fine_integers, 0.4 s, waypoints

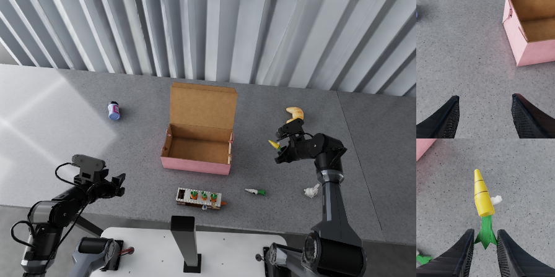R 317 -304 151, 44 17 -88, 50 -86 8, 21. L 190 251 179, 73 -17 -66, -23 -97 -1, 50. Camera -100 -31 834, 56 -1 -83, 3 -100 3
31718,-30396,15097,-28900,-8018,-7413,2145,19035,25149,17882,27623,-3354,12559,4962

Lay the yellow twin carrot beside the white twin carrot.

31716,-30082,13152,-28658,-7540,-6465,1390,19025,25154,17871,27628,-3357,12556,5022
